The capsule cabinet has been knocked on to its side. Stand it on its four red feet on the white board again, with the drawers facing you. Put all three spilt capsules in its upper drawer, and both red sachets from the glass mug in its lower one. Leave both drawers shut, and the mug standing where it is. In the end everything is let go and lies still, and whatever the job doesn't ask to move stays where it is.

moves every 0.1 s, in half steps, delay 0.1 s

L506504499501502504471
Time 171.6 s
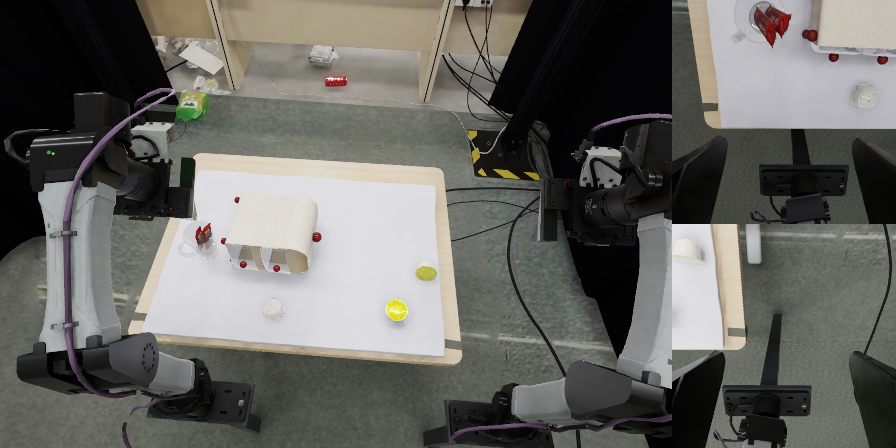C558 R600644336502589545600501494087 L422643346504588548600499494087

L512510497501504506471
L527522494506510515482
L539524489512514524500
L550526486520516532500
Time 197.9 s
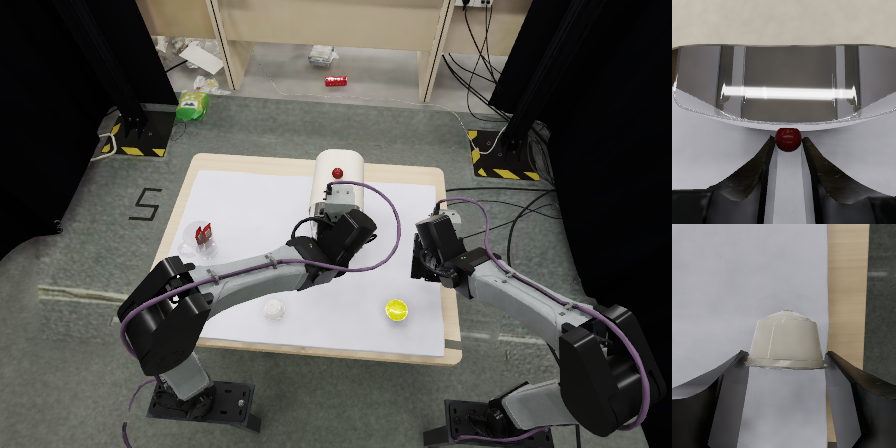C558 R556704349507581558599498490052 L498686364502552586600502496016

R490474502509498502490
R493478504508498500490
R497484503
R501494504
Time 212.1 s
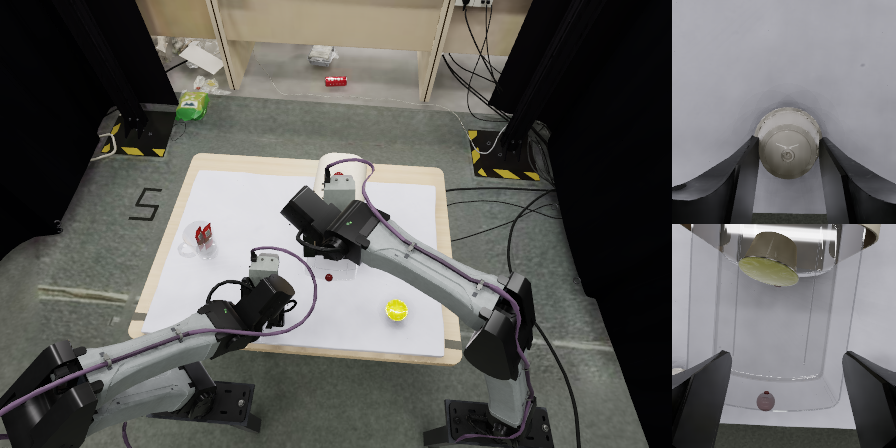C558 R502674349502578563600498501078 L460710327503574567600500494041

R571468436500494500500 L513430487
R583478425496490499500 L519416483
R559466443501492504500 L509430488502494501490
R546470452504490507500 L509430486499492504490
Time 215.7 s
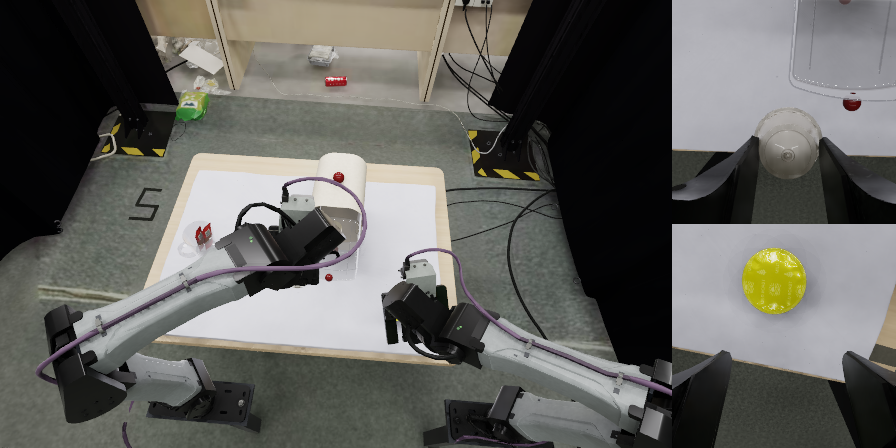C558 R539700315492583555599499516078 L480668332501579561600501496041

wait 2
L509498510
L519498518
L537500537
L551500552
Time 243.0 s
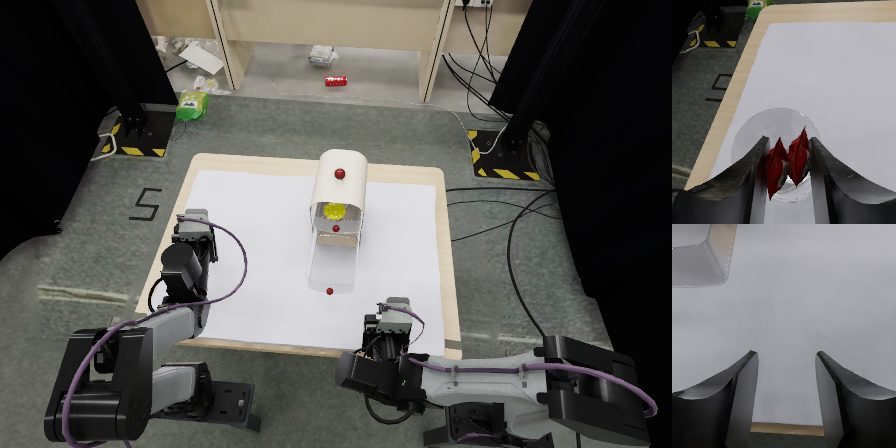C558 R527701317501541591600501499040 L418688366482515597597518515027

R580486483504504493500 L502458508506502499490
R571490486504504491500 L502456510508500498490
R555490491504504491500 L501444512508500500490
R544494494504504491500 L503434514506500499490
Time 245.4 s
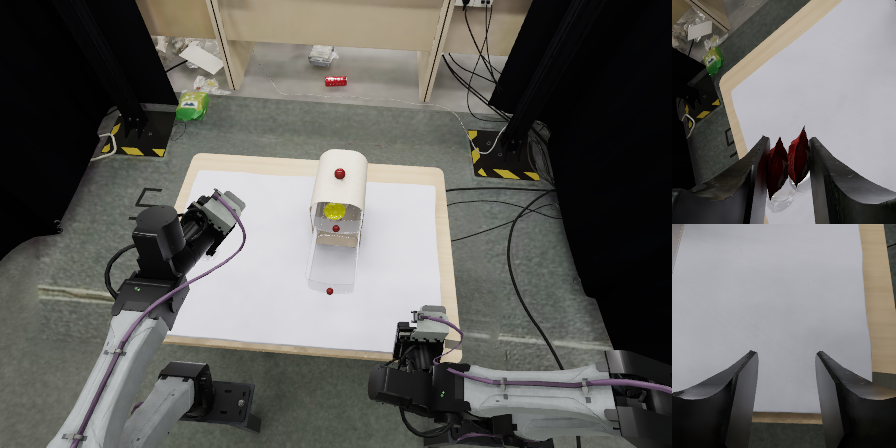C558 R541698313504539592600499497040 L440659358529532590573553457027

L571474478506550534490
L571480478506550534490
L569482478504550534490
L569488480501550533490
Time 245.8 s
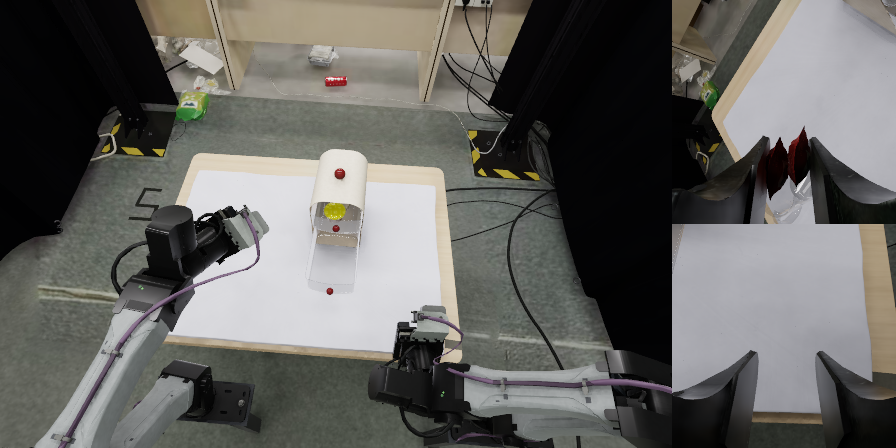C558 R541698313504539592600499497040 L451661353544540580551562441027

L569490480501550533490
L569492478501548533490
L569492478501548533490
L567492478501548533490
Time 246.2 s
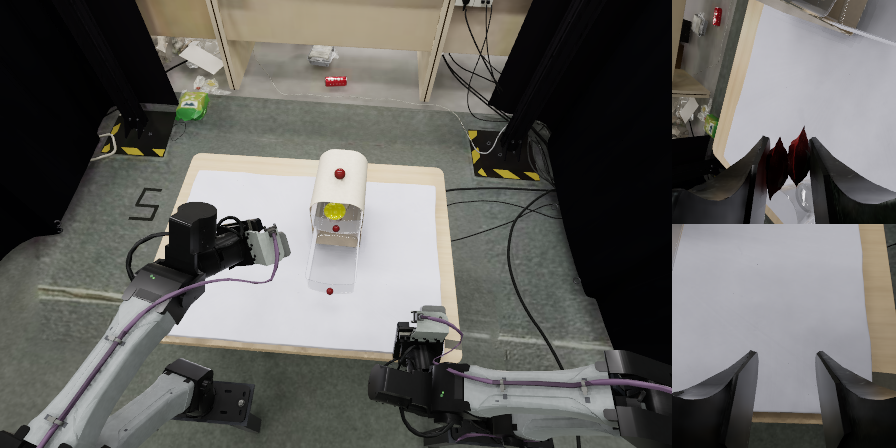C558 R541698313504539592600498497040 L461664349555552566523566429027

L563492481501546531490
L561494480501546531490
L561496480501546533490
L561498480501546533490
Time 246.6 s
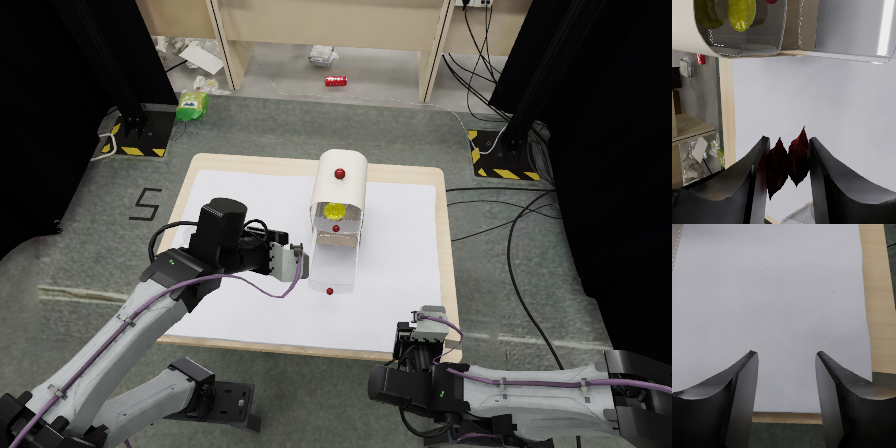C558 R541698313504539592600498497040 L472668345560563549494565424027

L560500482499544533490
L558500483499544533490
L556502483499542533490
L555504481499544533490
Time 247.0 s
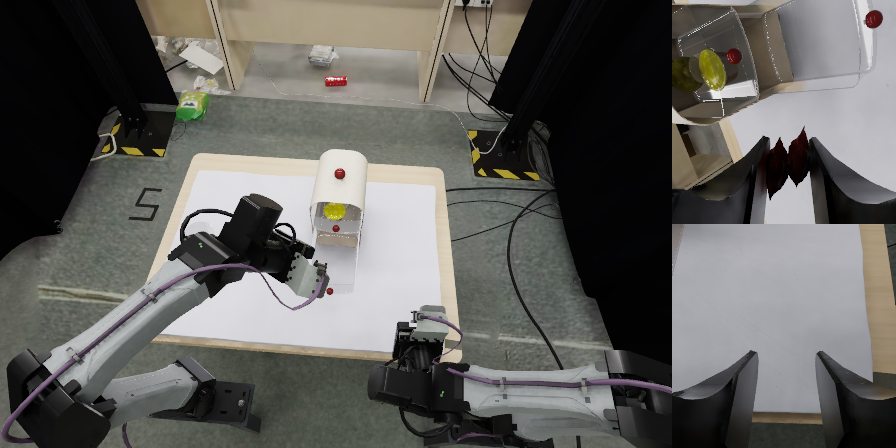C558 R541698313504539592600499497040 L483671341559574532465559428027

L553506480499542533490
L547504483499538531490
L534500486500530525490
L526498490501524520490
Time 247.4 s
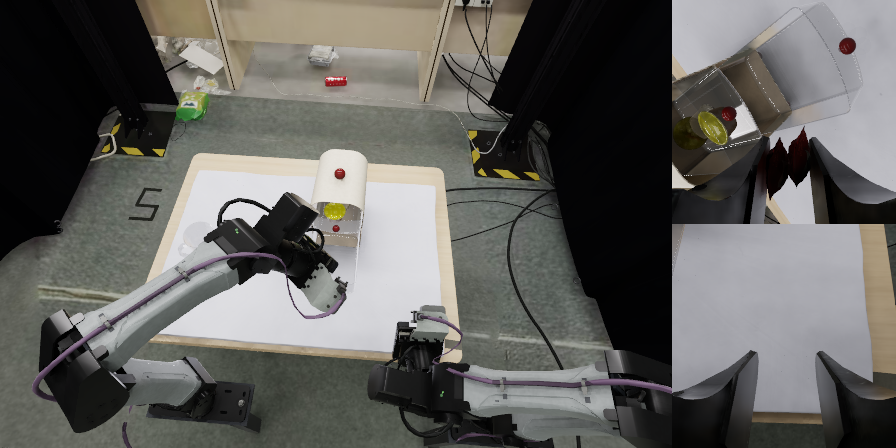C558 R541698313504539592600499497040 L492674337552583518441551437027

L521496493500522518490
L523496495500520516490
L521494495499516515490
L517496494499514513490
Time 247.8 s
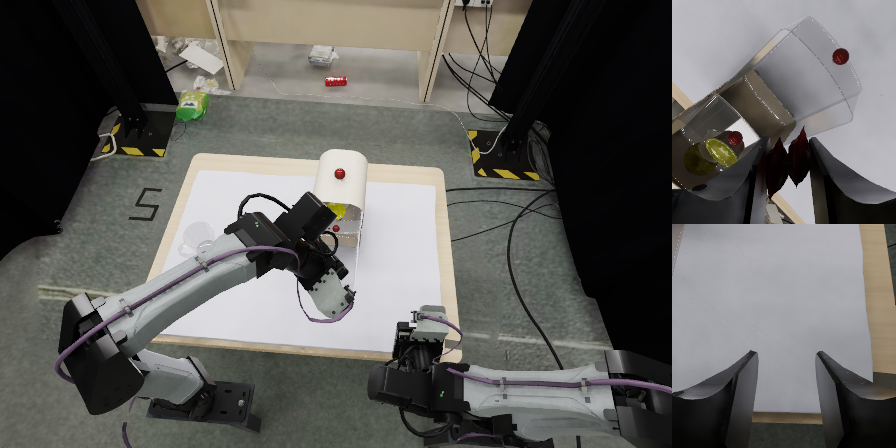C558 R541698313504539592600499497040 L496675336547588512430545444026

L512494497500510510490
L512494497500510510490
L514494499498510511490
L516492498498510509490
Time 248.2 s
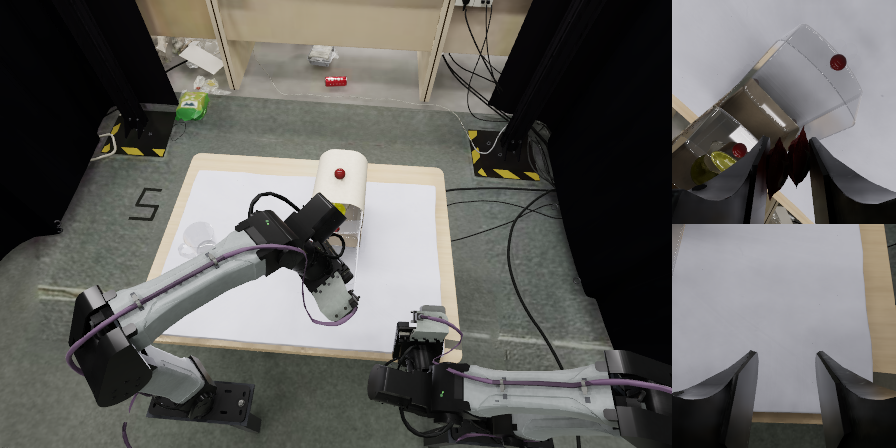C558 R541698313504539592600499497040 L498676335544590509426542448026

L512492499499508506490
L506492499499504504490
L504490499
L504490501
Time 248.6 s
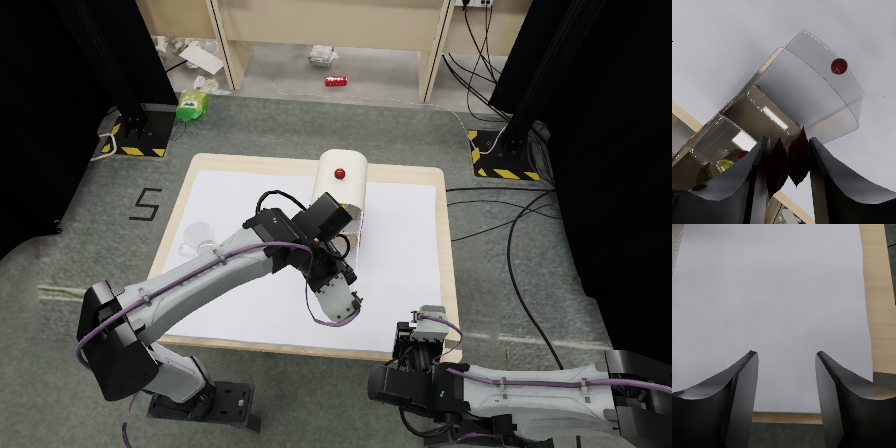C558 R541698313504539592600499497040 L499676334542590507423540450026

L505490503
L505488503
L504492501
hold
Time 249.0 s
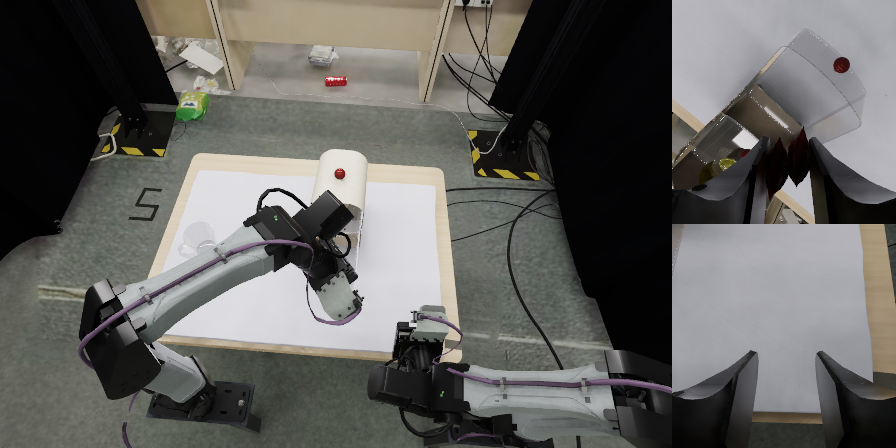C558 R541698313504539592600499497040 L499675335542590507423540450026

hold
hold
hold
hold
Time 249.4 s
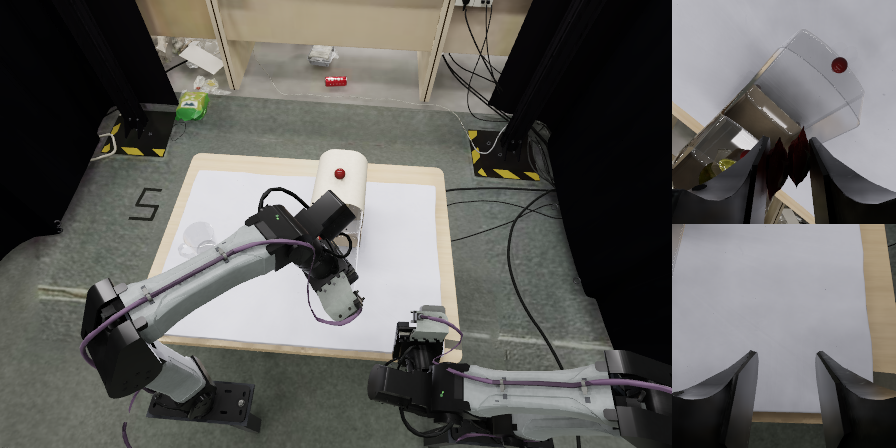C558 R541698313504539592600499497040 L499675334541591507422539450026

hold
L501506504498502499490
L502512508493502497490
L504530516482504494490
L505544521471508490490
L505560532471510488490
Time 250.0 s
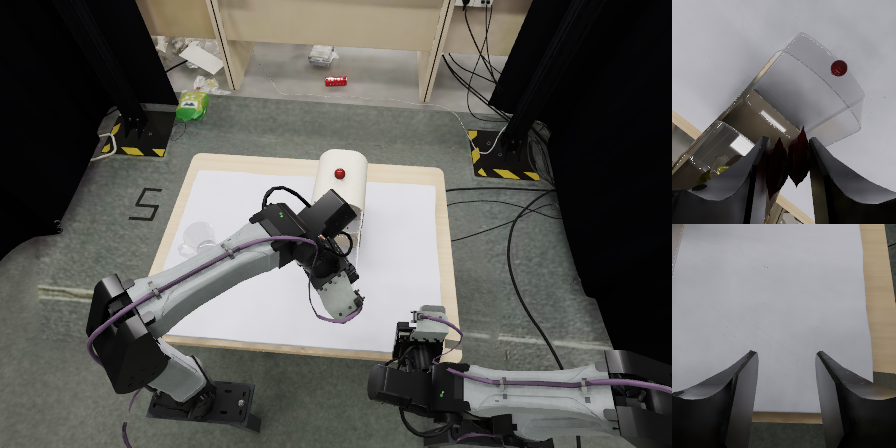C558 R541698313504539592600499497040 L500678336540591503421536450026

L509570531472512486490
L515552519480512486490
L517546521499510488490
L519542528517508492490
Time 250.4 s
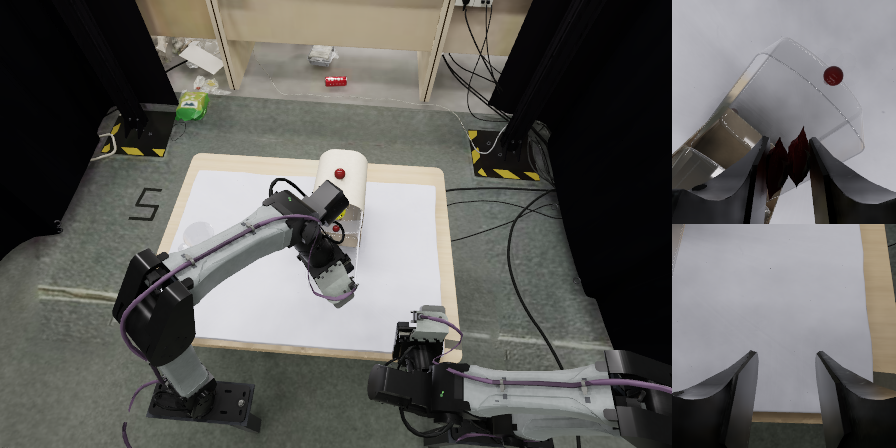C558 R541698313504539592600499497040 L499689341540591490420530448026

L514548536530506497490
L509552539537504502490
L508548543544502504490
L509540547546502504490
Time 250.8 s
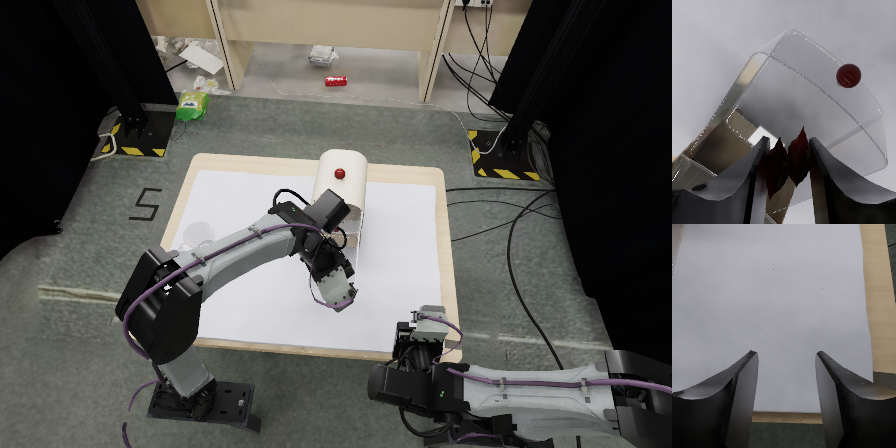C558 R541698313504539592600499497040 L499696345539592499418534454026

L509528547546500502490
L509522547543498500490
L507514537535498500490
L505508532528498498490
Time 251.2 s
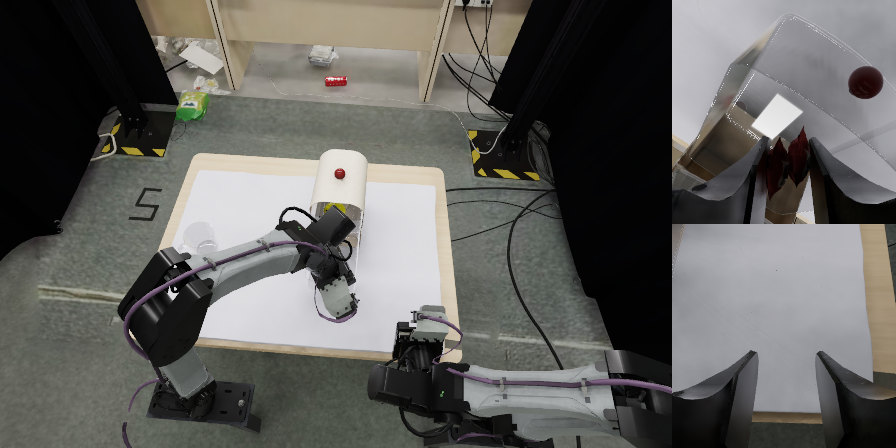C558 R541698313504539592600499497040 L500702349535593514416538461026

L503502524520498497490
L501502514514498497490
L500504508509500496490
L499504506507500496490
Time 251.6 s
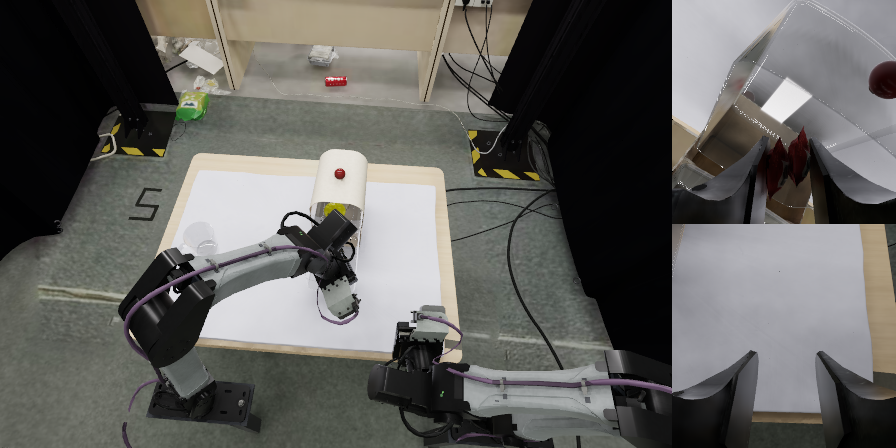C558 R541698313504539592600499497040 L501702351535591521416540464026

L499504506505500497517
L501500506505500497517
L501496504503500497514
hold
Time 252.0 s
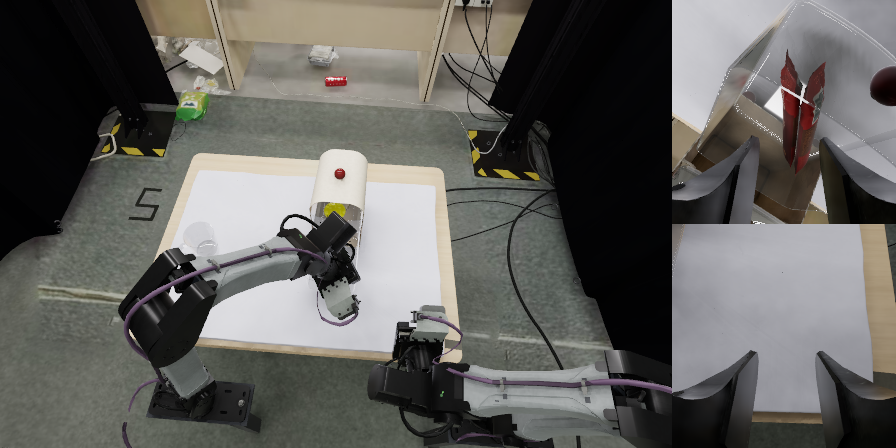C558 R541698313504539592600499497040 L501703352535591523416542465042

L498496499
L498496499
L498496499
L500496498
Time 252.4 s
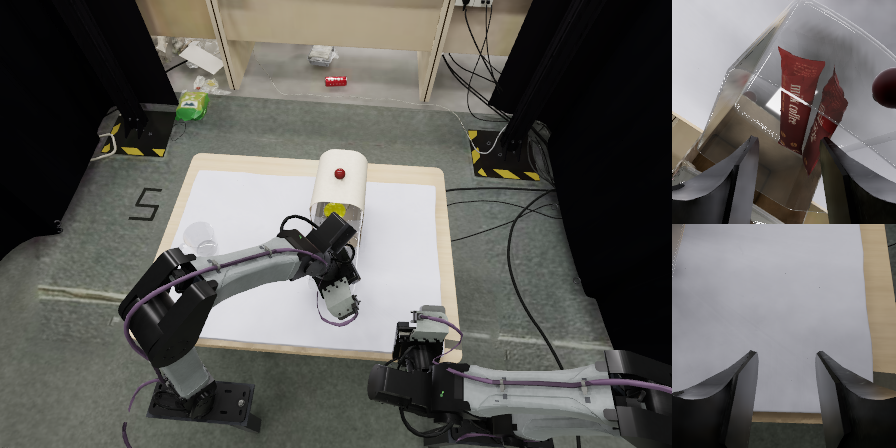C558 R541698313504539592600499497040 L501703352536590524416542466042

L500482492500500498500
L500468490499498496500
L494444481498496492500
L488428474496496493500
L487430470494496493500
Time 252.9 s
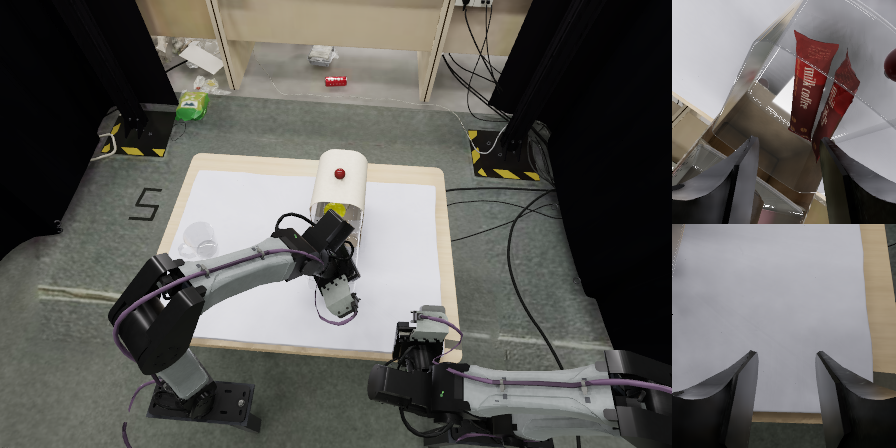C558 R541698313504539592600499497040 L501697352539588527418546467042

L473432465493496496500
L464434461491496496500
L453430457489496496500
L463448465489498498500
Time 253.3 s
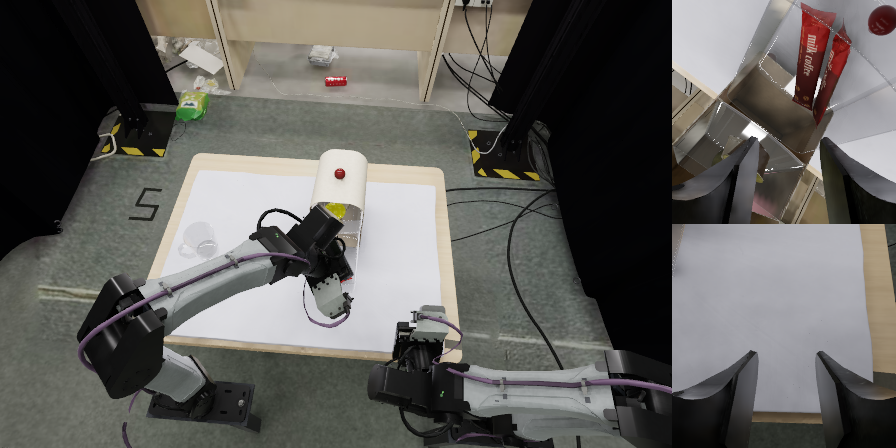C558 R541698313504539592600499497040 L497686348541587528419549467042

R492502502 L452456472487492497500
R484502504 L439460477485488495500
R479502507 L427452478484484491500
R479500507499500502500 L443458476484488491500
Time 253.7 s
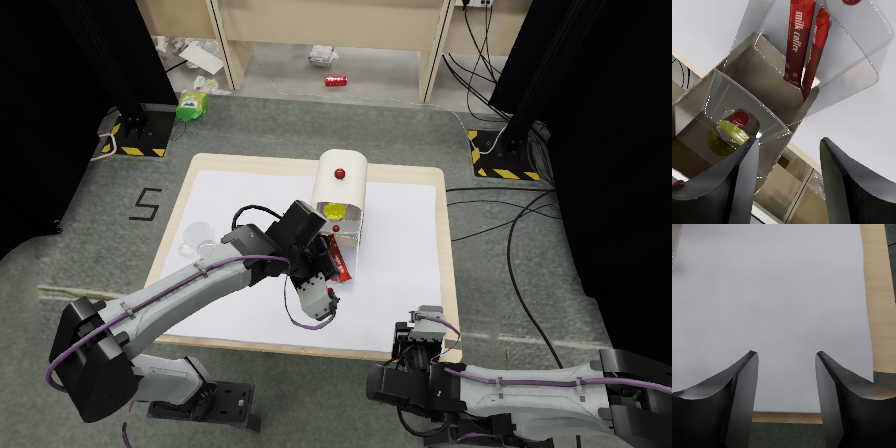C558 R540699313504539592600497497040 L489679345542586529422551464042

R458502514497502505500 L442466479481482488500
R435506521497504503500 L437470484476476483500
R433508522 L440472489478474483500
R430508526497504505500 L446470490479474480500
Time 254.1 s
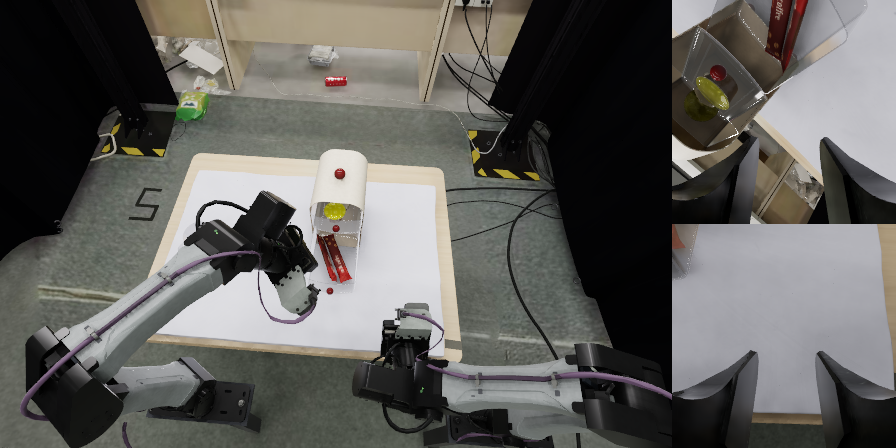C558 R533700315505540591600496497040 L478673344544585530429553453042

R429508529496504507500 L456472488479476480500
R417510533495506505500 L453470490477474479500
R434510525497504503500 L467472491481480482500
R436512525497504503500 L469472489481480480500
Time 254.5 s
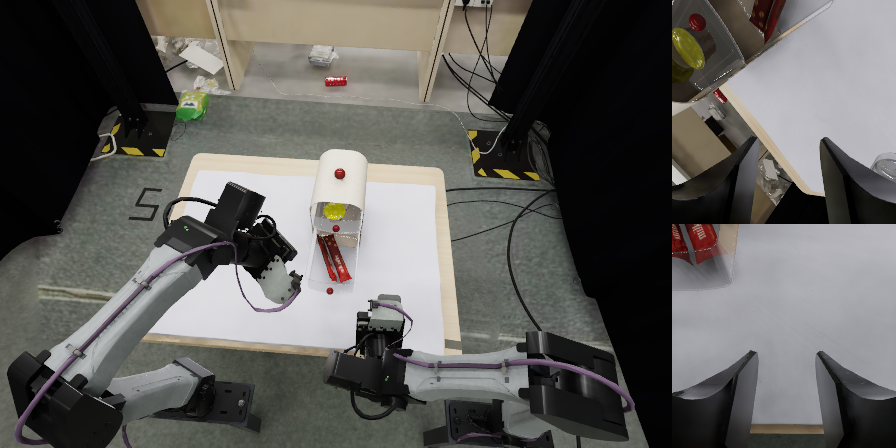C558 R521701318506542590600497495040 L468670345546583531440555441042

R434512527495504503500 L466474487481480480500
R429514531494506501500 L459470491481476478500
R444514525496506499500 L469470491483482481500
R459516520495504497500 L483474488486488483500
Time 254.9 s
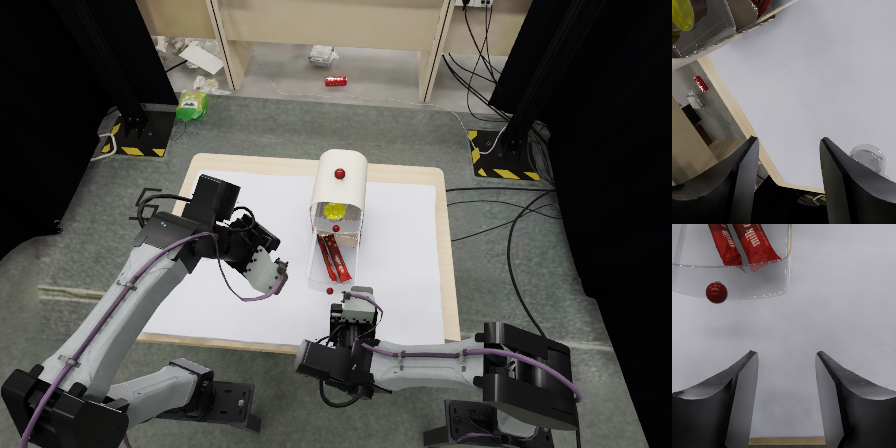C558 R508702322506544590600500494040 L461668345548582532452555432042

R473516516495504495500 L493480485486492485500
R477516518495504495500 L495482487487492487500
R483514516495506495500 L495482489489492488500
R489514515495506495500 L498482490489494488500
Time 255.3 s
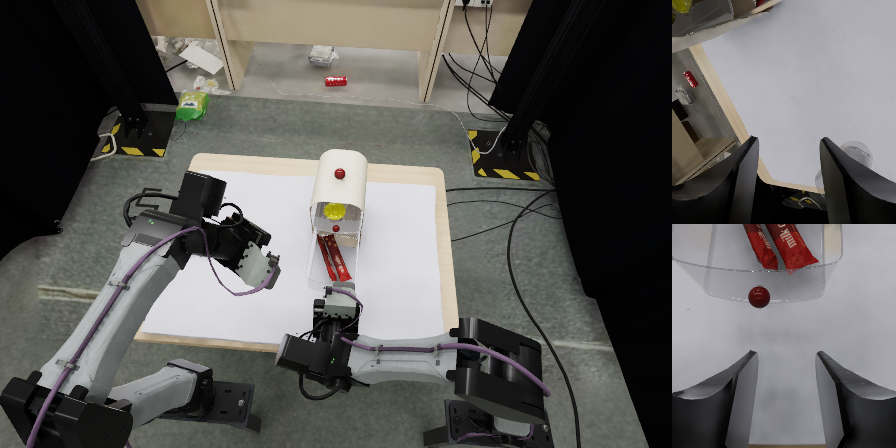C558 R500703324506545589600501493040 L458666345549581532457555428042

R495514513497506495500 L498482490491494488500
R503514512497504495500 L500482492491496490500
R505514511497504495500 L504484491492496492500
R501514512497504495500 L506484492494498491500
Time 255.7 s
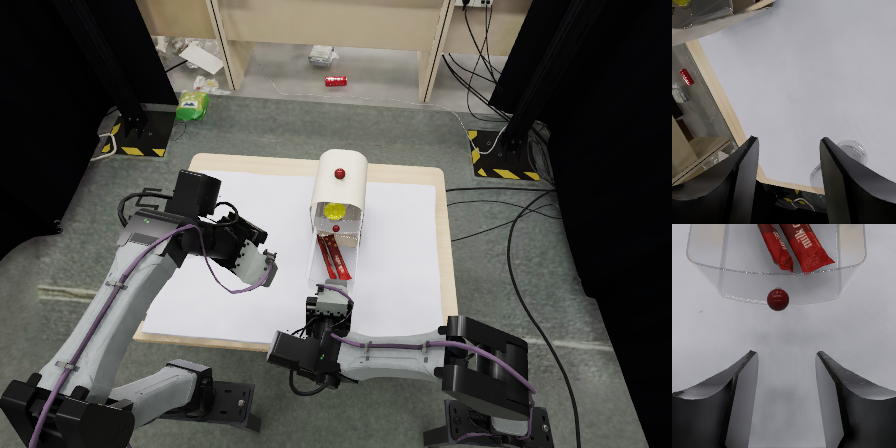C558 R497704325506545589600501493040 L457666345550581532459554427042

R497514513497504495500 L504486493494498491500
R497514513497504495500 L506486492494498491500
R505514511497504495500 L505488495494498493500
R510512510497504495500 L503494495495498495500
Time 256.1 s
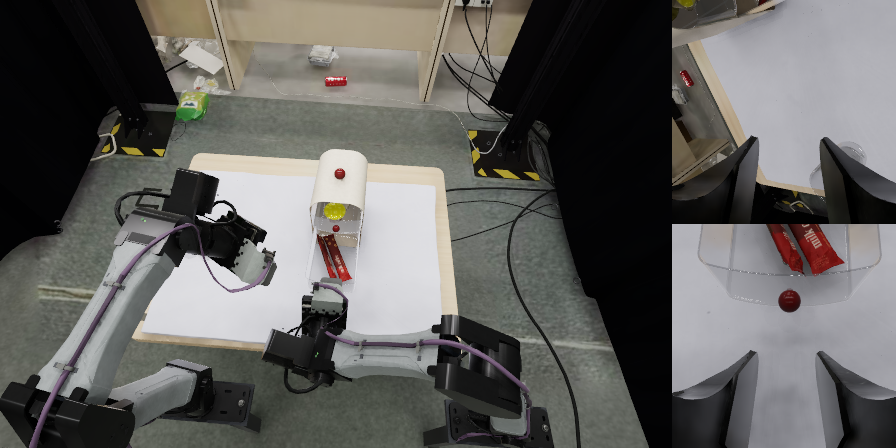C558 R495704325507546589600500492040 L457664344551580532460555426042

R512512507497504495500
R512512507497504495500 L500504498
R512512507499504496500 L500504502
R512512507 L500504502
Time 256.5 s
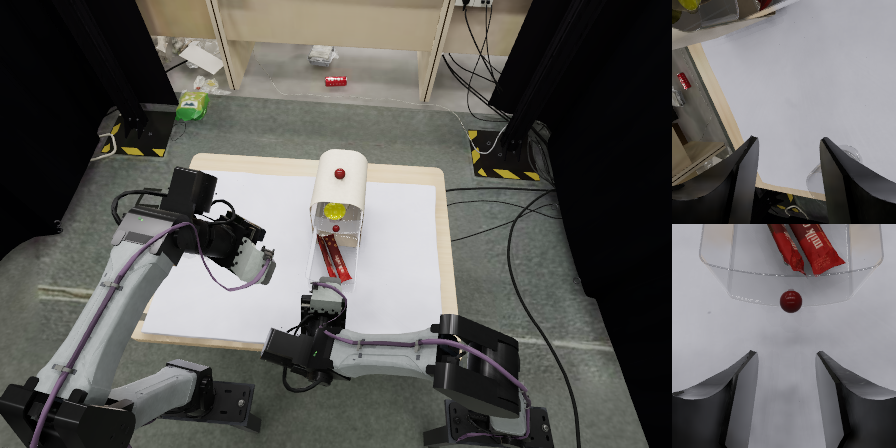C558 R495704325507546588600500492040 L457664343553579531462554425042

R512512507 L501504504
R509508504 L501504504
R507504503 L501504504
R504502499 L500502502
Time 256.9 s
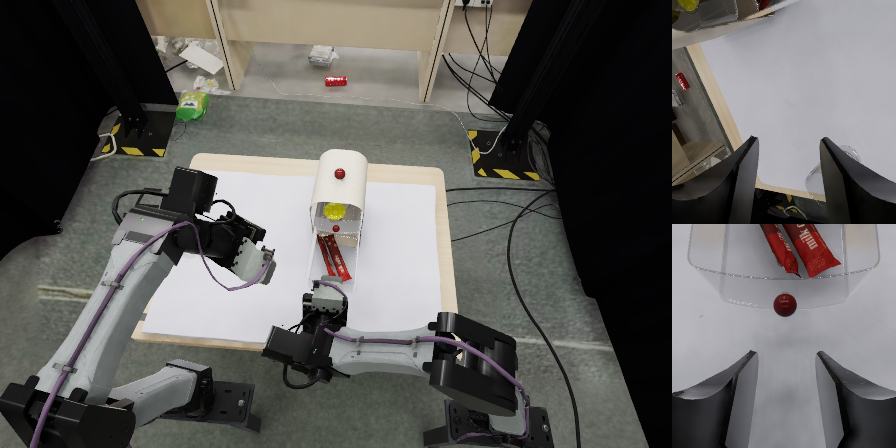C558 R496705327509547588600499491040 L457664343553579530462554425042

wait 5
R502502508
R503502514
R502502536
R500504553
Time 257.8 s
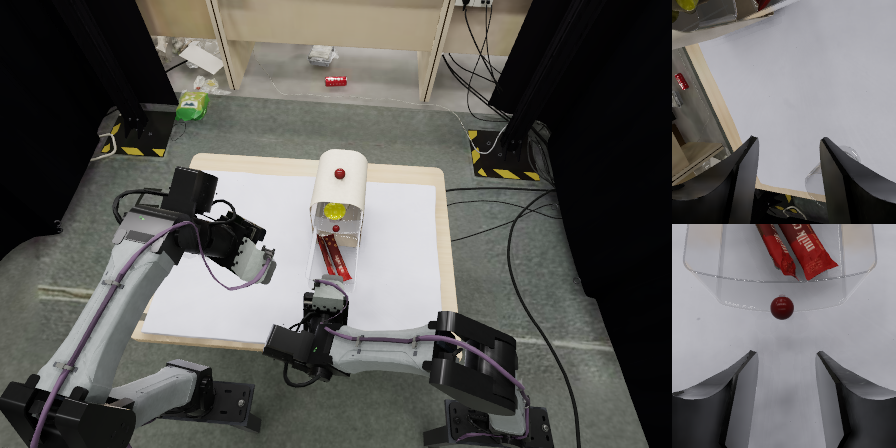C558 R497706328510547588599498490040 L457664344553580530462554424042

R497502575
R491502584
R486500565499494502500
R482498566499492502500
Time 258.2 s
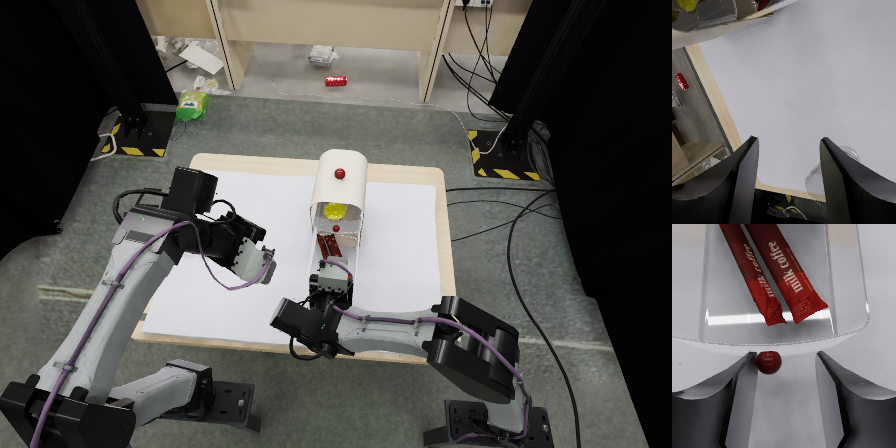C558 R500706338514547587599496487040 L457664344553580530462554424042

R482496574501492504500
R481492568503492505500
R482486580504494507500
R479482587504494507500
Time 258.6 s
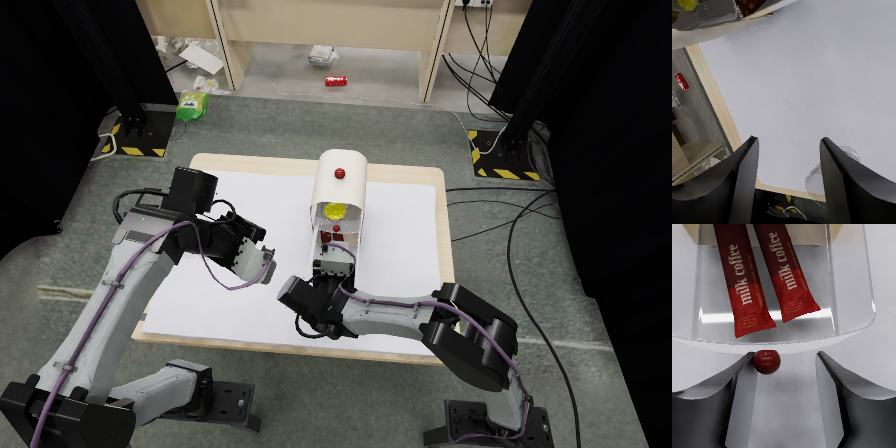C558 R501708347514549586599494488040 L457664344553580530462554424042

R478482573504494507500
R478480581506494509500
R479478585506492509500
R478478573508494508500
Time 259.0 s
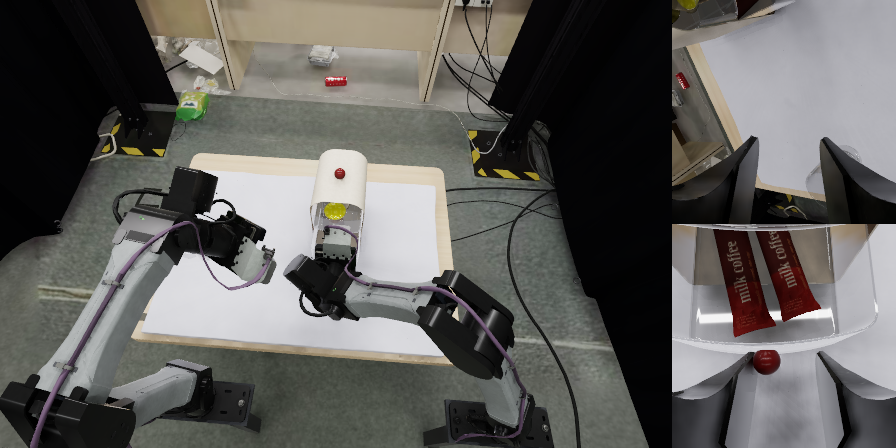C558 R502709357514550585599493488040 L457664344553579530462554425042

R478474573509494510500
R477472571508494508500
R476472565509494510500
R475472559509494510500
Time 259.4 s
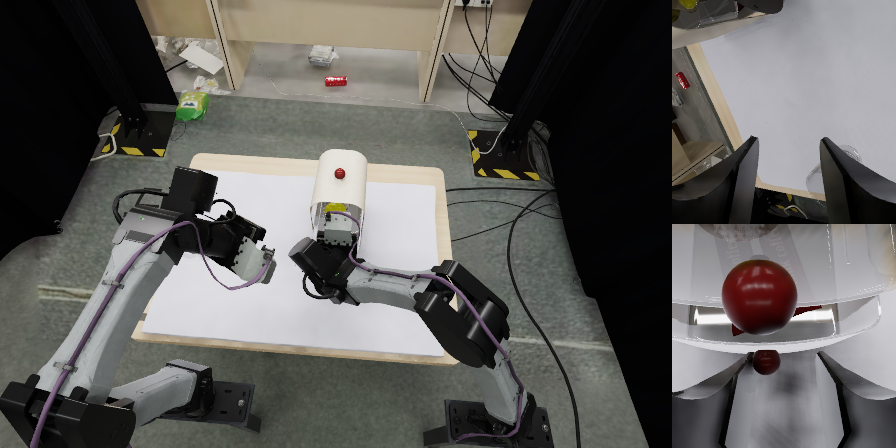C558 R503710366514551585599492488040 L457664344552579531462554425042

R473472541509494510500
R473472533511496512500
R476470530511498512500
R476470528511498514500
